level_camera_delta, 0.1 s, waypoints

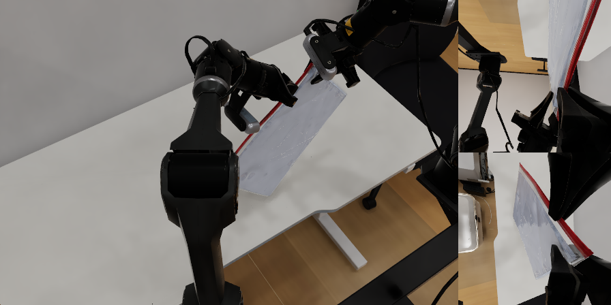R 173 676 686, -43 89 13, -45 -34 83, 20. L 119 679 648, 66 65 38, -55 8 83, 6. Camera 1064, 0 81 58, 100 0 0

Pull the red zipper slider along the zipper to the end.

R500501501500500500480 L475527480499501500495
